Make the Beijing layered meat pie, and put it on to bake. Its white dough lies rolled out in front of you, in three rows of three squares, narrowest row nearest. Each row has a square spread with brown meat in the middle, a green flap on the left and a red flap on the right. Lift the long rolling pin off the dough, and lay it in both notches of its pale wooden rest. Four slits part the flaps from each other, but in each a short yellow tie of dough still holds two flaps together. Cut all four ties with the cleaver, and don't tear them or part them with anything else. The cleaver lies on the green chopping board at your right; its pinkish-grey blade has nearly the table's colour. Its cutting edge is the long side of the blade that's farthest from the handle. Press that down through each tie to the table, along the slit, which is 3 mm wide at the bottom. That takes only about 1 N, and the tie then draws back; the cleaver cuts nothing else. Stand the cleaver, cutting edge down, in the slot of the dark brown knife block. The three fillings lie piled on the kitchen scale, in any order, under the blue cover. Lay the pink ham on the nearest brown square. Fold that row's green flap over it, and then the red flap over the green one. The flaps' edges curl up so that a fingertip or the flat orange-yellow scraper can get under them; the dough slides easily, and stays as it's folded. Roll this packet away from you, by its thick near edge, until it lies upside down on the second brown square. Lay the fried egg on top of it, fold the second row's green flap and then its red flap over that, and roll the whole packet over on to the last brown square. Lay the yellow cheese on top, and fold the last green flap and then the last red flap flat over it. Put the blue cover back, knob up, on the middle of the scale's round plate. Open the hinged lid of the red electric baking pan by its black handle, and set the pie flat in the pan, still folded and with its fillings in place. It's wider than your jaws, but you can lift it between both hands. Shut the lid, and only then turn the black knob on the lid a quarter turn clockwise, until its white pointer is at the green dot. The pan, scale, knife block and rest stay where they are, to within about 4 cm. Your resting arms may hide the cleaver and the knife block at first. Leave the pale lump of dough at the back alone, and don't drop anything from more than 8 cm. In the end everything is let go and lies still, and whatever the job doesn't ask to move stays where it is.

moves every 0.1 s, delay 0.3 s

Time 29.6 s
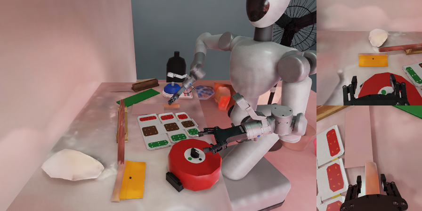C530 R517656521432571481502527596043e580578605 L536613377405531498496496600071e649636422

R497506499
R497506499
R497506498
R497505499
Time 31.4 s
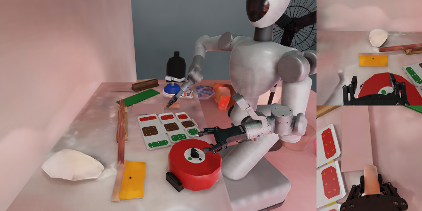C530 R514661520433572481503528596029e579581604 L536613377405531498496496600071e649636422

R501468498505489510490
R500477496506488511490
R502488494507487511490
R503494495508487511490
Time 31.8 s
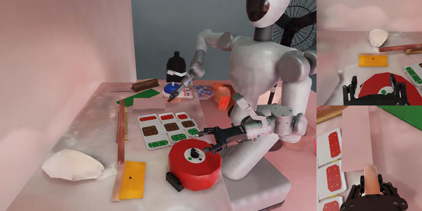C530 R516651523430568479493523597029e582572607 L536613377405531498496496600071e649636422

R504496493507487511490
R503496493507486511490
R503497495508486511490
R502497496508487511490
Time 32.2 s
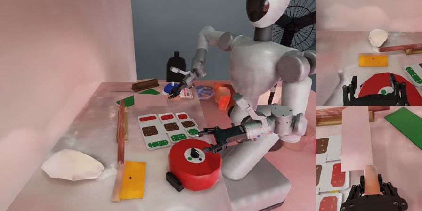C530 R516646521423557471472511595029e584568608 L536613377405531498496496600071e649636422

R502497495507487511490
R502496494507487511490
R502496495508487511490
R502496495508487512490
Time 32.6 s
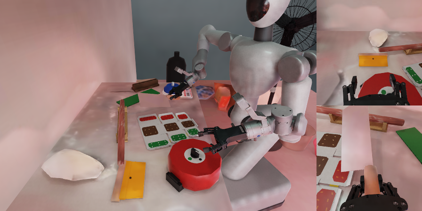C530 R517644518422548461452494588029e585567608 L536613377405531498496496600071e649636422

R501497495507487512490
R501496494507487511490
R501495495507487511490
R502496495507487512490
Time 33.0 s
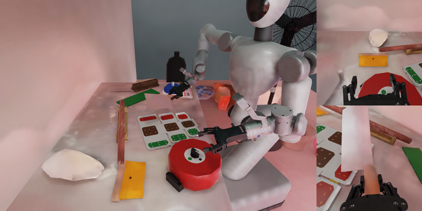C530 R518642515423539450438475575029e585565609 L536613377405531498496496600071e649636422

R501496495507487512490
R501496494507487511490
R500494494507487512490
R500492494507487513490
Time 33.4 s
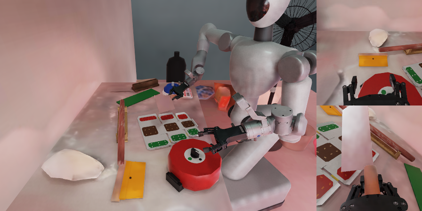C530 R519641512428533439431457558029e585564609 L536613377405531498496496600071e649636422

R500493494507487512490
R499493494507487512490
R499492494507487512490
R499492494507487512490
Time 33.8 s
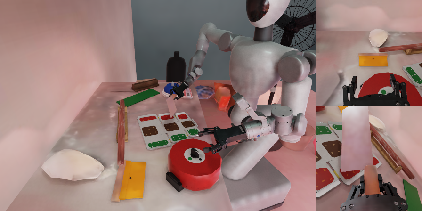C530 R521640510437529428430440538029e586564609 L536613377405531498496496600071e649636422

R499492493507487513490
R499493493506487513490
R499494493506487512490
R499494493506488511490
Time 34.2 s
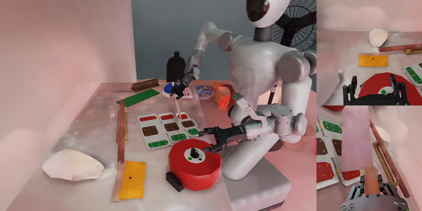C530 R522638507447527420436425517029e586563609 L536613377405531498496496600071e649636422

R498499496503493507490
R497504498500498503490
R498506498
R500505498500499501490
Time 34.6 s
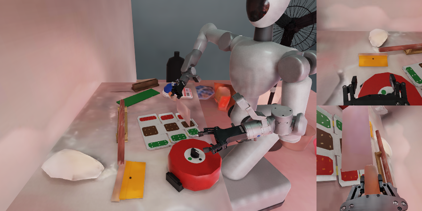C530 R522638505458528414446416499029e585564609 L536613377405531498496496600071e649636422

R500505499
R500505500
R500504499
R500504499
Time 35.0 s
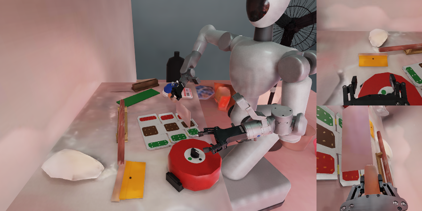C530 R522640504459528413448414497029e584566608 L536613377405531498496496600071e649636422

hold
hold
R499498499
R499498499
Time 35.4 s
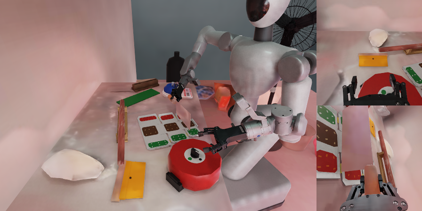C530 R522642504459528413448414497029e584568608 L536613377405531498496496600071e649636422

R499498499
R499498499
R499498499
R499498499
R499498499
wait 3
R498503499501499500490
R496507499
R497507499
R499506500
R499506500
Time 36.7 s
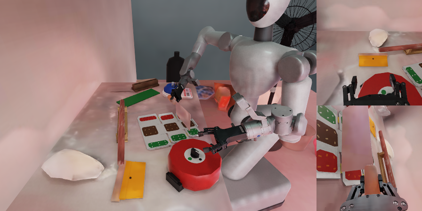C530 R521643504459528413448414497029e584569608 L536613377405531498496496600071e649636422

R499505500
R499504499
R499503499
R498502499
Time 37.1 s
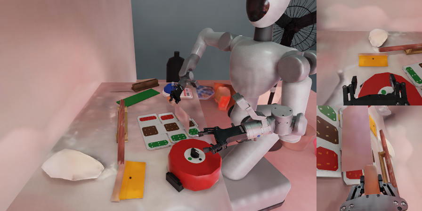C530 R520645504459528413449414496029e583571607 L536613377405531498496496600071e649636422

R498502499
R498500500
R498498500
R498494500
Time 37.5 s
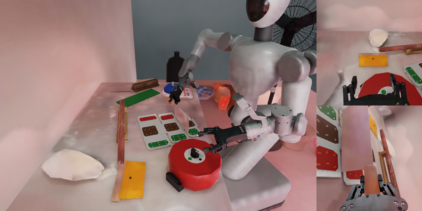C530 R519646503459528413449414496029e583572607 L536613377405531498496496600071e649636422

R499490500
R502485497505500501490
R505483495511500503490
R507479492512500504490
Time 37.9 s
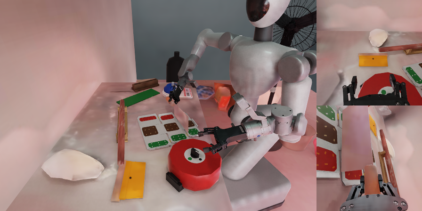C530 R519645503460528413448415496029e583571607 L536613377405531498496496600071e649636422

R507480492512500504490
R504490495507499503490
R501500498
R499507501
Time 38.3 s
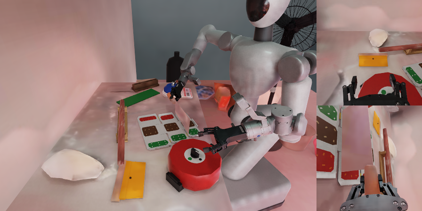C530 R521639501458539418451414484029e585565608 L536613377405531498496496600071e649636422

R500508501
R499507501
R498506500
R498505500
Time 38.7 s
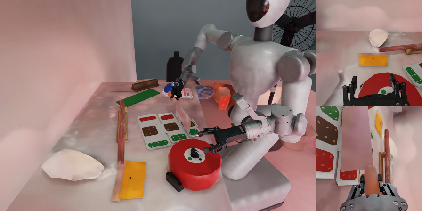C530 R521638500458541419453414480029e585564609 L536613377405531498496496600071e649636422

R498504499
R497503500
R496501500
R496499500
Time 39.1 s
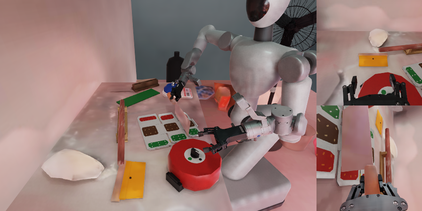C530 R520640500458541419453414480029e584566608 L536613377405531498496496600071e649636422

R497498500
R498494501
R498490501
R498485501
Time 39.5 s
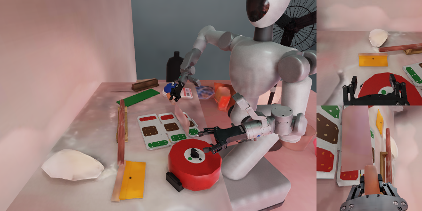C530 R520640499459542419453414480029e584566608 L536613377405531498496496600071e649636422

R499481500
R499487500
R499496500
hold
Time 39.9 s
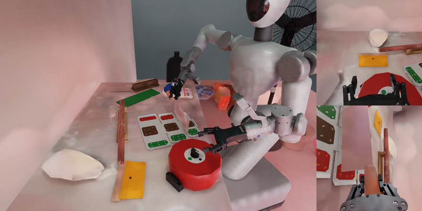C530 R519635499458542419452414480029e585564608 L536613377405531498496496600071e649636422

hold
R487501493
R474502486
R467499482
R466500481
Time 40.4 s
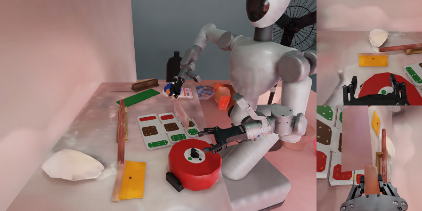C530 R518634499458542419453414480029e584564608 L536613377405531498496496600071e649636422

R467500481
R466499481499501500490
R479498489
R488501495
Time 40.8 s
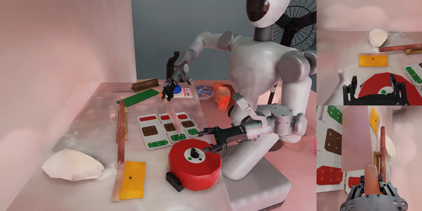C530 R506635492459542419452415480029e578575605 L536613377405531498496496600071e649636422

R491507498
R494509499
R498508500
R500507500
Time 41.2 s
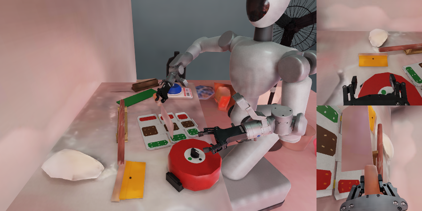C530 R498635488458542419452414481029e574582601 L536613377405531498496496600071e649636422

R501508500
R500507500
R499506500
R498504499
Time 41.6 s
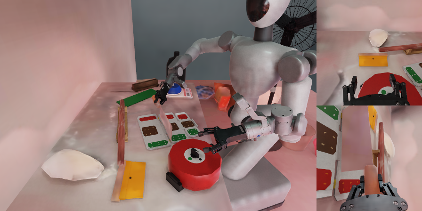C530 R497638487458542419452414481029e573584600 L536613377405531498496496600071e649636422

R497503499
R496502499
R496501499e501506498
R497500500e502505499
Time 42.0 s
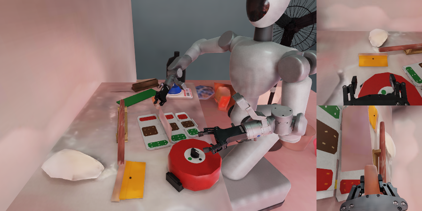C530 R496640487458542419452414481029e573585599 L536613377405531498496496600071e649636422

R498499501
R499494500
R499490500
R497497515496501500490
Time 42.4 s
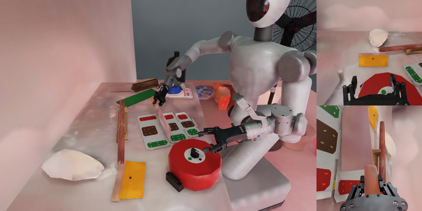C530 R495640487458542419452414481029e572587598 L536613377405531498496496600071e649636422

R496507529491501498490
R497513526494501497490
R498513526494501497490
R499511528491500497490
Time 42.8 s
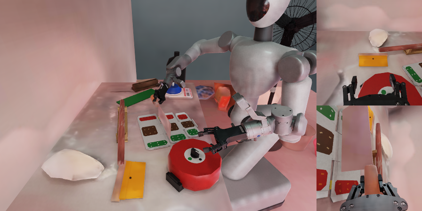C530 R495637489459537417452414485029e573585599 L536613377405531498496496600071e649636422

R497513526494501497490
R499511513
R500509504
R501509500
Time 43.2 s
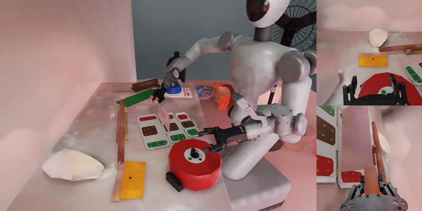C530 R494641500460529413449414495029e576585601 L536613377405531498496496600071e649636422

R501508500
R500506500
R499505500
R498504499
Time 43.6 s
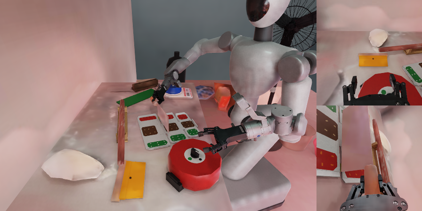C530 R493644502460528413448415496029e576586601 L536613377405531498496496600071e649636422

R498504499
R498502499
R498501499
R498500500
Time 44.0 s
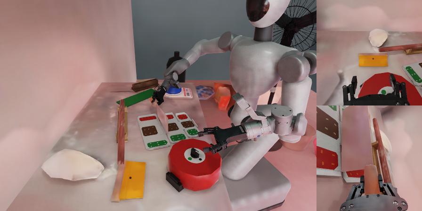C530 R493646501460528413448415497029e576587600 L536613377405531498496496600071e649636422

R498499500
R498494500
R499490500
R499484501
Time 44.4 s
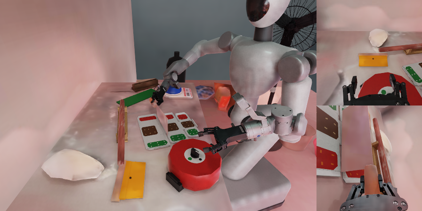C530 R492646501460528413448415496029e575587600 L536613377405531498496496600071e649636422

R498481501
R498487500
R499495500
hold
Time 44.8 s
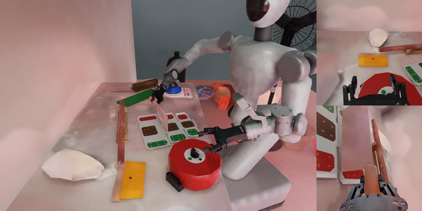C530 R492642501460529413447415496029e575586600 L536613377405531498496496600071e649636422

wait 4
R501485517
R502470534
R501465543501502501490
R502468543
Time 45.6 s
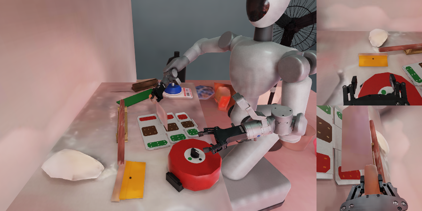C530 R492639502460528413448415497029e576583602 L536613377405531498496496600071e649636422

R503480540501505500490
R501491538502509500490
R504499532502509499490
R503501533501510499490
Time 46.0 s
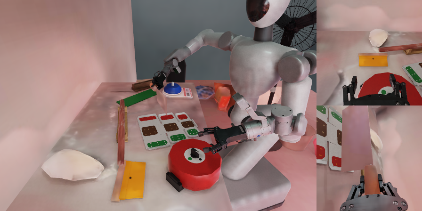C530 R492625518457528414448415498029e582568607 L536613377405531498496496600071e649636422

R503503536501512499490
R503504535502512499490
R504504535502512499490
R504503536501512499490
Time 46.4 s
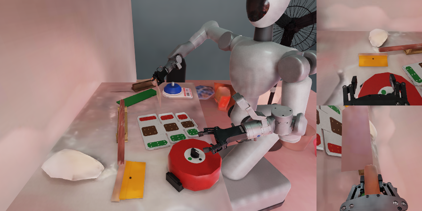C530 R492623532445529422448415505029e588556609 L536613377405531498496496600071e649636422

R504504535502512499490
R503504535502512499490
R504503536501512499490
R503503535501512499490e503482495
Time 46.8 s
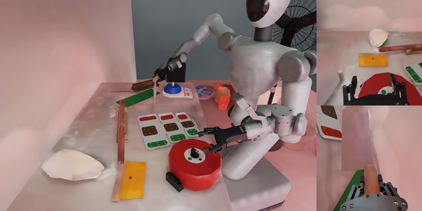C530 R493623546432530433449415513029e592547609 L536613377405531498496496600071e649636422

R503503535502512499490e502483495
R504503536502512499490
R504503535501512499490
R503503535502512499490
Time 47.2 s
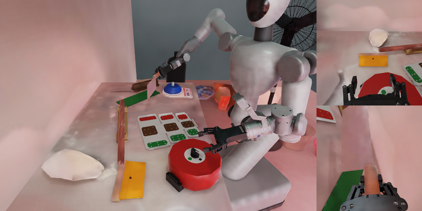C530 R494624561421531447452415521029e594540607 L536613377405531498496496600071e649636422

R503502537502512499490
R503501536501512499490
R503502535501512499490
R503502536502512499490
